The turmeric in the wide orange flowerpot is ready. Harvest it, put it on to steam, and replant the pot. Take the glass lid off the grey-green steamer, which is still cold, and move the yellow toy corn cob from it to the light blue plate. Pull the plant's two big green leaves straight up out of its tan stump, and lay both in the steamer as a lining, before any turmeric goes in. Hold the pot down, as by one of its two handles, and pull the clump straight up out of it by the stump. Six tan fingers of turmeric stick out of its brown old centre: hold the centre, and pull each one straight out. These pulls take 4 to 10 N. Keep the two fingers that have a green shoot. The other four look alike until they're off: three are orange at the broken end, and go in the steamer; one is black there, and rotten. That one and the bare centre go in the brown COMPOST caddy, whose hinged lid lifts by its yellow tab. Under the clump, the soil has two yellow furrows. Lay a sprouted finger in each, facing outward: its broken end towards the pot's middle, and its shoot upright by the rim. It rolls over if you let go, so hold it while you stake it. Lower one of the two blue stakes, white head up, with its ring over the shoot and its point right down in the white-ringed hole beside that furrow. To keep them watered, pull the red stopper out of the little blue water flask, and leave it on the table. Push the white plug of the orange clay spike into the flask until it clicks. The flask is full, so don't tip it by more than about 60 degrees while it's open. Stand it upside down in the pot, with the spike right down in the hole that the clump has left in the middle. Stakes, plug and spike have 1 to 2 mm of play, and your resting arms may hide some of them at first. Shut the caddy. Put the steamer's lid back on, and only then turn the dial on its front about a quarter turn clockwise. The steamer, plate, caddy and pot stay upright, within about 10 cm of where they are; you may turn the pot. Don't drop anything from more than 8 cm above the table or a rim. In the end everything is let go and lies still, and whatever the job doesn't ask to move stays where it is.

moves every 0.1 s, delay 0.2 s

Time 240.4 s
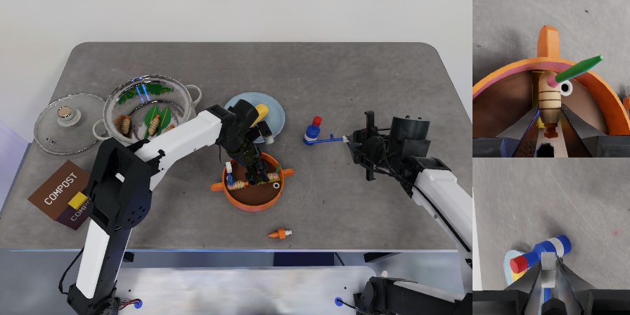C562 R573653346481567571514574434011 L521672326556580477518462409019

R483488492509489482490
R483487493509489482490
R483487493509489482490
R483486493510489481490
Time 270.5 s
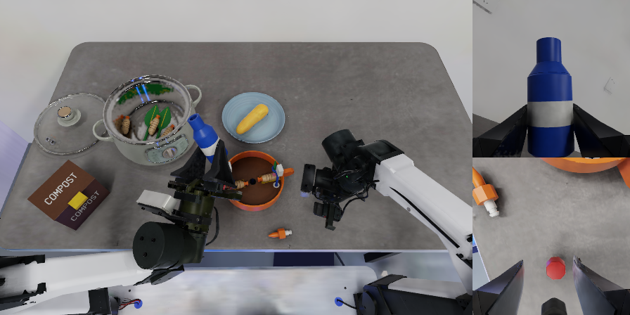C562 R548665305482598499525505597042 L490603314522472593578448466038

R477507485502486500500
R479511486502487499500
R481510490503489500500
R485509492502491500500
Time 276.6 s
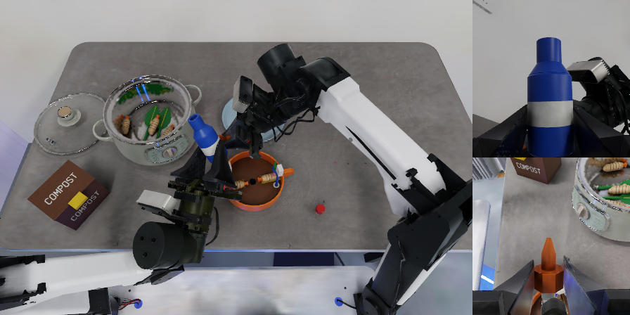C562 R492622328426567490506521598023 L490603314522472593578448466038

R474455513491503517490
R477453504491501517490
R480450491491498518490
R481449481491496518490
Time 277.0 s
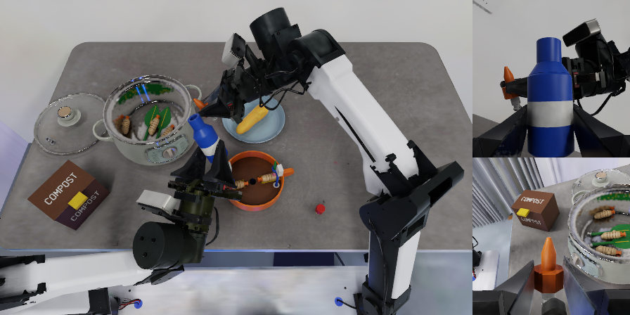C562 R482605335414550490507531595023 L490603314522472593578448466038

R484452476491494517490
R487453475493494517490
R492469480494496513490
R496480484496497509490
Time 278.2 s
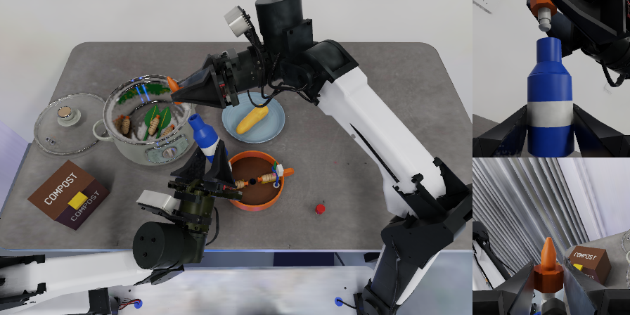C562 R475582323404518478488546588024 L490603314522472593578448466038

hold
hold
hold
R501502499
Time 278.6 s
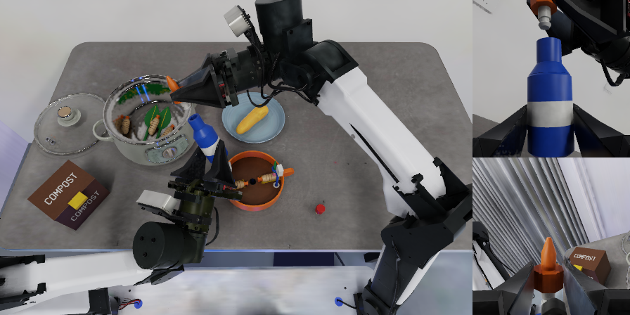C562 R475582323404517478488545588024 L490603314522472593578448466038

R502503497500499499490
R503504495
R505506494501499498490
R505508494
R506510495
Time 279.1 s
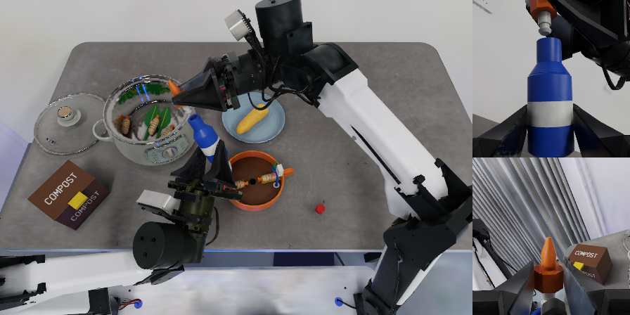C562 R476583322404518477488546588024 L490603314522472593578448466038

R506511496
R506511496
R507511496
R506511496
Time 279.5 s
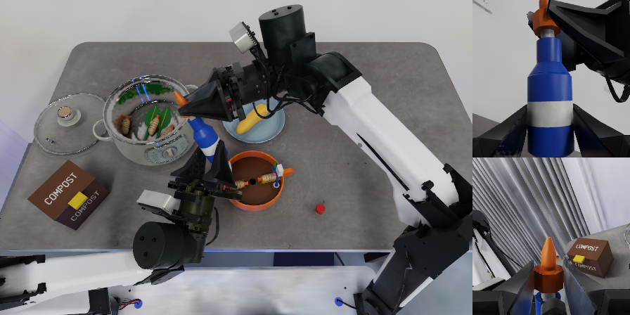C562 R478587320405520476488546588024 L490603315522472593578448466038

R504509497 L499498499
R503507497 L498498500
R502508497 L497498500
R502508498498499498490 L497497500
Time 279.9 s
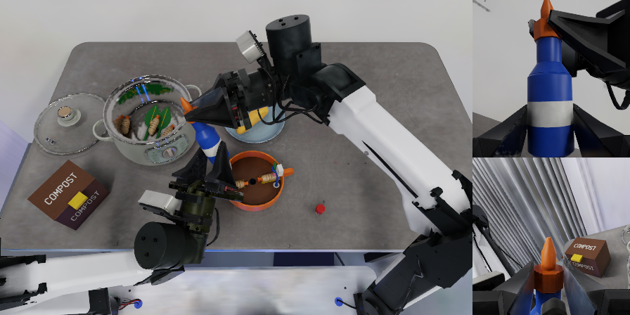C562 R479589319404519478487543589024 L491604314523472593579449465038

R501507498497499498490 L497497500
R499503500497499498490 L497498500
R498500501497499498490 L497498501
R497499502497500498490 L498499501
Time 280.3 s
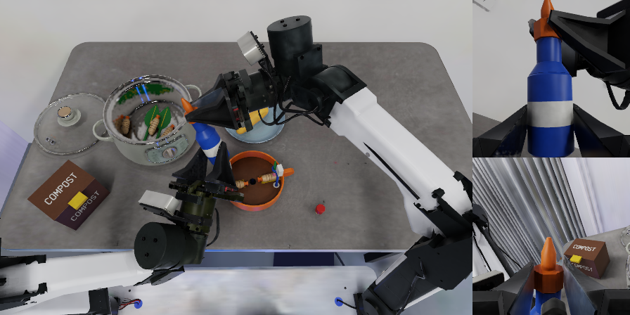C562 R480589319404518477487542590024 L491604314523472593579449465038

R498499503498500498490
R499501503
R500502502 L501503500
R501502502 L501503500
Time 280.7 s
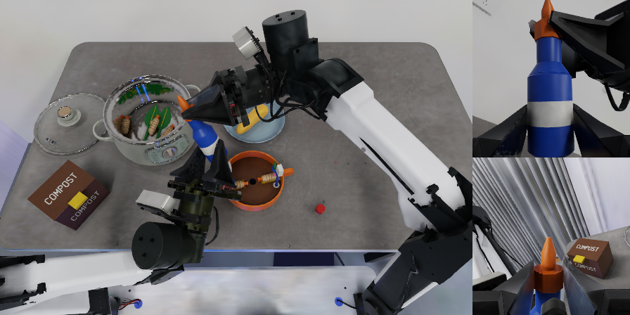C562 R478588319405519476486544589024 L490602314522471593578448465038

R501502502 L501503500
R501502502 L501503500
R501502502 L501503500
R501501502 L501502500
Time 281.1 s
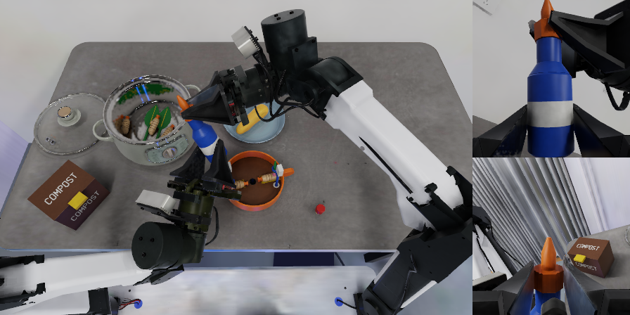C562 R478588319405519476486545588024 L490603314522471593578448466038

hold
hold
hold
R500500501500501500517
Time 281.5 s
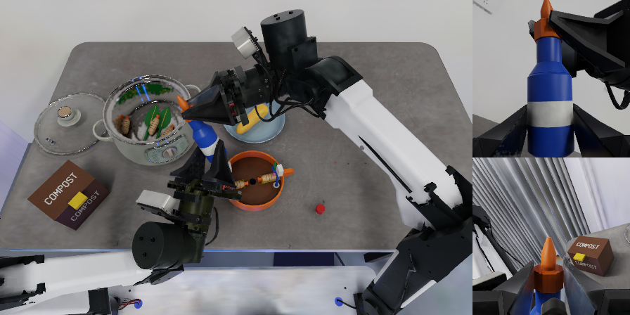C562 R478588319405520476487545588024 L490603314522472593578448466038

R500500501500501500517
R500500501500500500515
hold
hold
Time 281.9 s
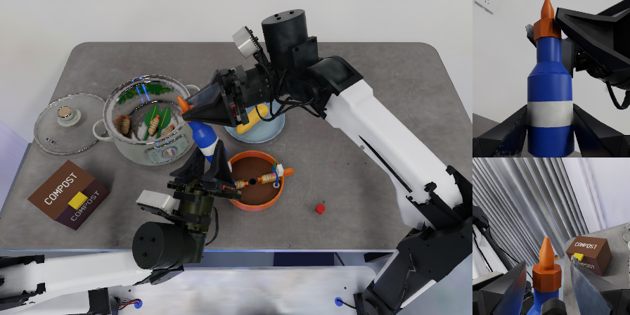C562 R479588320405520476487545588039 L490603315521472594578448467038

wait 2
R503499499 L502500499501500502490
R507499501 L502501500501500505490
R517495503 L503502501501499510490
R525491503501501500500 L504503502501499515490
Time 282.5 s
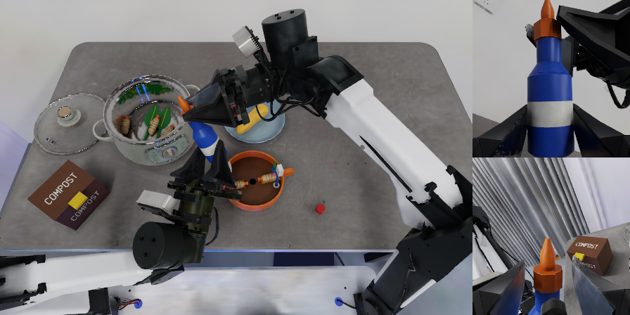C562 R479588320405520476487545588040 L490603314522472593579449466038

R532486500501501499500 L504504502501498518490
R535483498502501499500 L504504502501498519490
R528488497 L503504502501498516490
R528493494501503498500 L503504503502498517490
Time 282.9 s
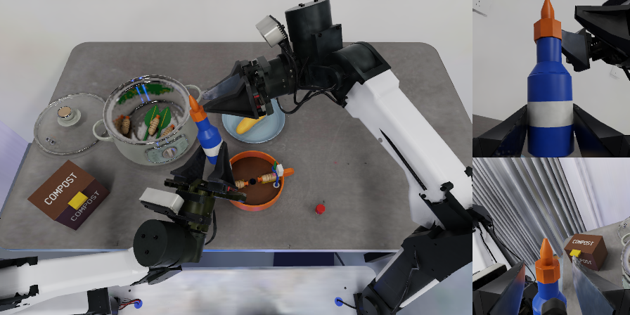C562 R489584322405521478489545589040 L491605315525475594587463467038

R532495492502506496500 L503504503502498520490
R533504490503509494500 L504504503502498522490
R529516489504511493500 L504504504502497523490
R524525489504512492500 L504505504502497523490
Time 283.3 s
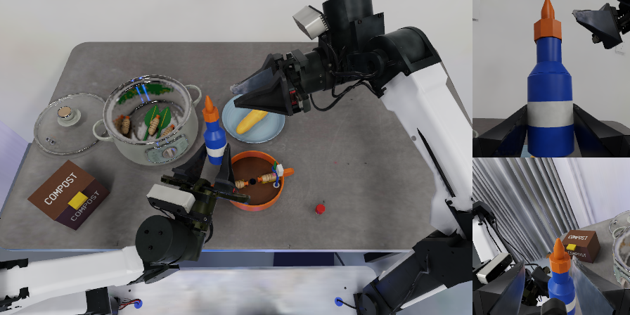C562 R499581320404523482494544590040 L493606315528479594593481468038

R522525491506512492500 L503504503502497523490
R522525492506513493500 L502504503502497523490
R523526492506513493500 L502504503502497522490
R523526492506513492500 L502504504501497522490
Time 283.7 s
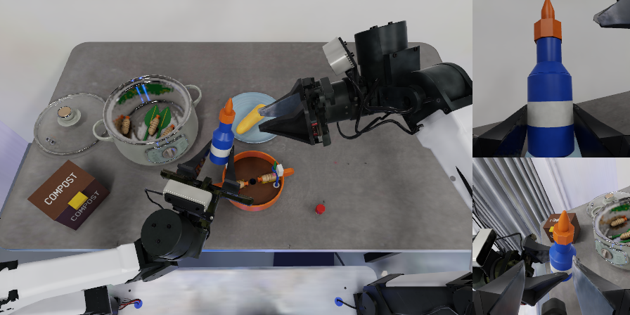C562 R510590314406533499513539591040 L495609316532487594595513470038

R522526492505513492500 L502504504501497522490
R523526492505514492500 L502504504502496522490
R523525492505514493500 L501504504502496522490
R523525492505514493500 L500503504502496522490
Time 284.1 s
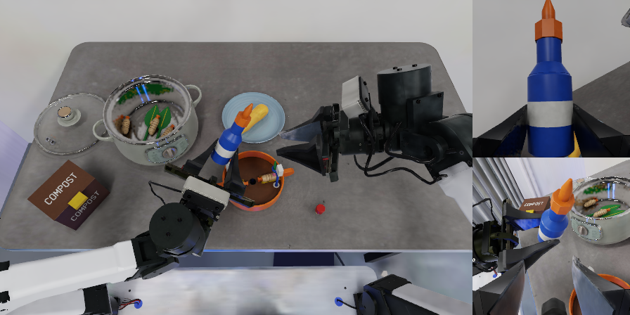C562 R519600310411542516530531590040 L496611317533495594587540472038

R523525491505513493500 L501503503502496522490
R524526492505514492500 L501504503502496522490
R524525491505514492500 L501504504502496522490
R524525491505514492500 L500503504502496522490
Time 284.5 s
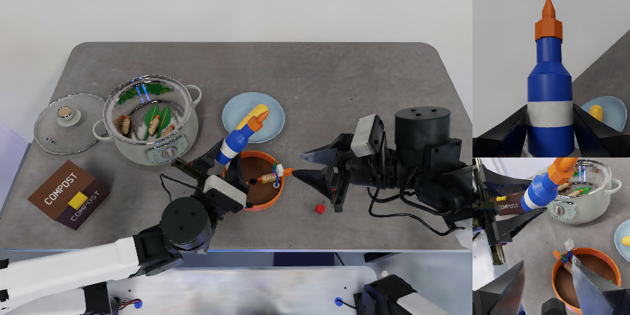C562 R528610305419549532547522585040 L498613318531503595573564475038

R524525491505513493500 L500503503502497522490
R524524491505513493500 L501503503502498521490
R525524491505514493500 L501502503502499521490
R522522492505513493500 L501502503502500521490
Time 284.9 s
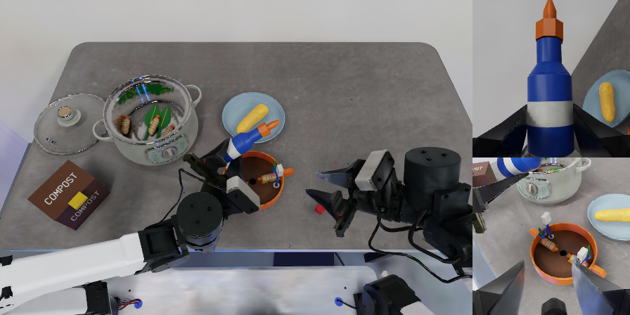C562 R536621301430554547562512577040 L499615319528510596551583477038

R519520492504511494500 L501502504502501521490
R515514495503508496500 L501503504501502522490
R511509497502506497500 L501502504501502521490
R506504498501504499500 L501502504501502521490
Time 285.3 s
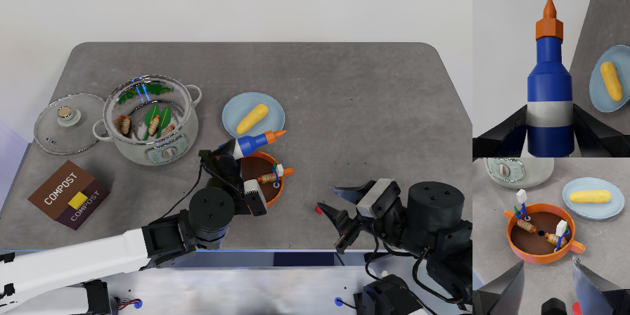C562 R544629298442556559573503568040 L501618320527517595525594477038

R503501499 L502503504502502521490
L502503504502502521490
L502502504502502521490
L501501504501502521490
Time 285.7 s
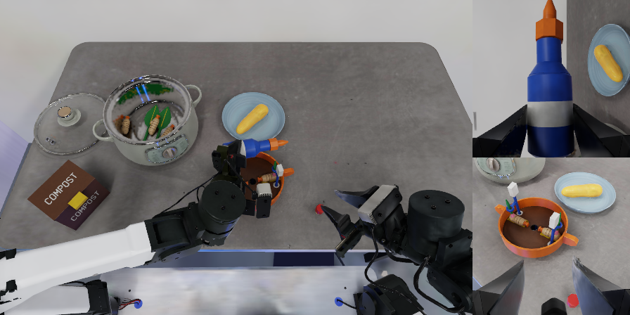C562 R546631297446557562575501566040 L502619321526523594500597476038

L501501505501502521490
L501503505501502522490
L501503504502502522490
L500502504502502522490
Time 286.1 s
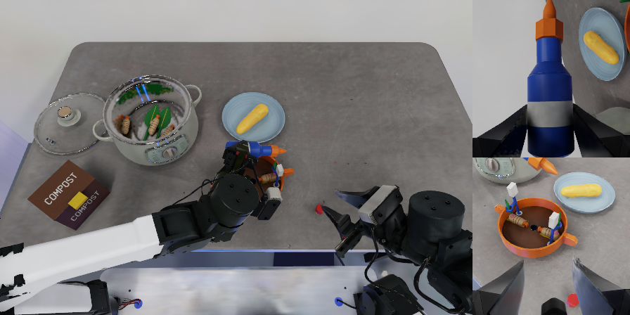C562 R546631297446557562576501565040 L504622322523531592468592477038

L500501504502502521490
L500501504503502521490
L500502505503501522490
L500501505503501522490
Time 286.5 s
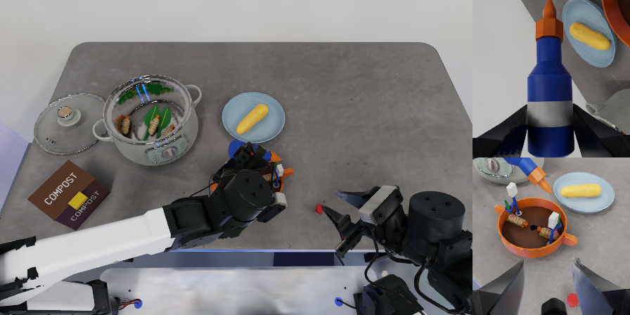C562 R546631297446557562576501565040 L505624323519537591443580480038

L500501504502501522490
L500501504502502522490
L500502504502502523490
L501504504502503523490
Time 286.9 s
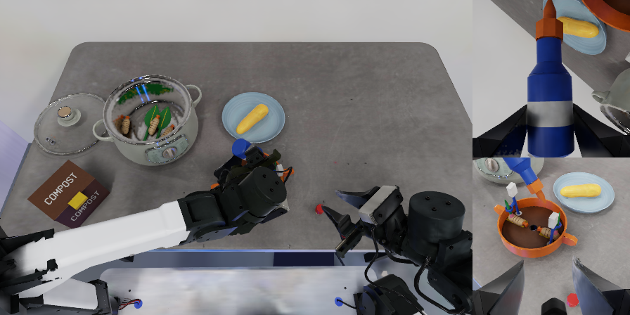C562 R546631297446557562576501565040 L507626324513541590422561484038

L502505504502503523490
L503507504502504522490
L504508504501504522490
L505509505501504522490
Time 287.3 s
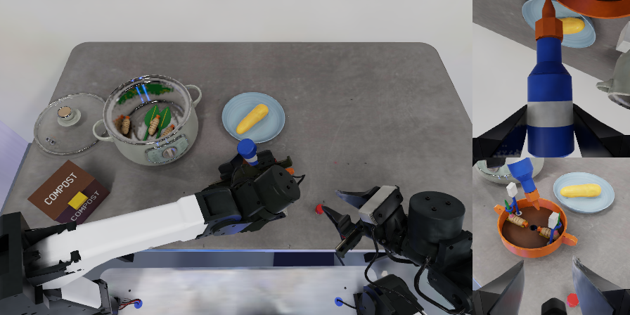C562 R546631297446557562576501565040 L508629325508544589409540488038

L505510505500504523490
L503513504501503520490
L501514503501502516490
L500509503502501510490
